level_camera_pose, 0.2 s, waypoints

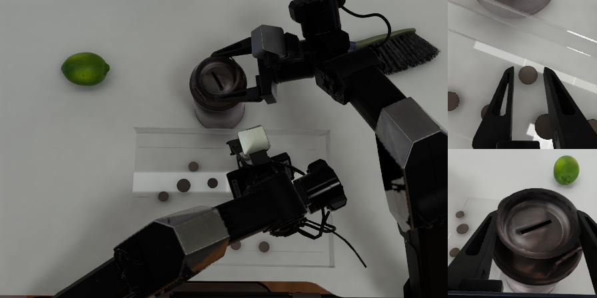R -14 721 306, -96 25 -9, -10 -1 100, 70. L 33 850 205, -24 71 66, 94 0 34, 29. Camera 876, -1 97 25, 100 1 0
R496680327404525491490499600070 L508712301476571566594500534029

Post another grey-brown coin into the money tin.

R496680327404525491490499600059 L508714301476571566594500534029
